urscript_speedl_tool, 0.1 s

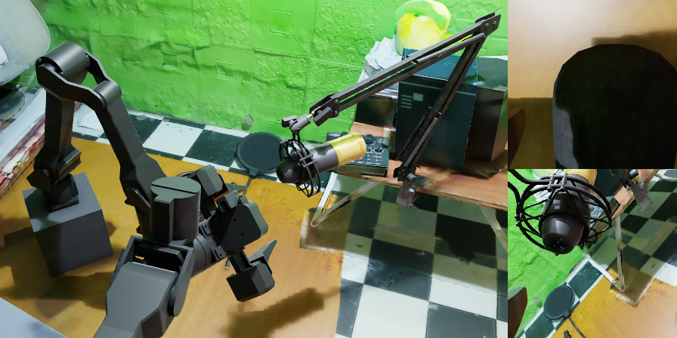R 2 548 540, 58 31 75, 47 63 -62, 85. L -190 882 713, 5 100 -2, -42 1 -91, 86. Camera 927, 0 64 76, 100 0 0

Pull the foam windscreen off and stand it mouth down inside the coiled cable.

speedl(in_tool([0.000, 0.000, 0.000, 0.00, 0.00, 0.00]), a=5) # right
rq_move(0) # right
speedl(in_tool([0.019, 0.001, -0.002, 0.02, -1.26, -0.01]), a=5) # left
rq_move(0) # left
